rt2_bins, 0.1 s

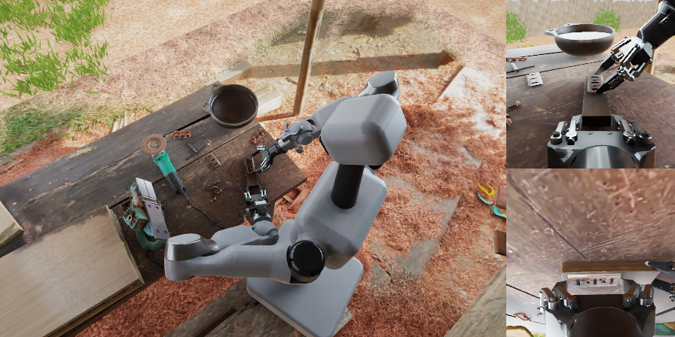R 415 -135 30, 53 49 -69, -68 73 -1, 83. L 355 -62 12, 63 -67 -40, -73 -68 0, 46. Camera 2 469 1228, 28 -43 -86, -83 -56 1

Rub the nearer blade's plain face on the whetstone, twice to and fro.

0 125 131 128 128 127 128 33 128 128 128 128 128 128 253
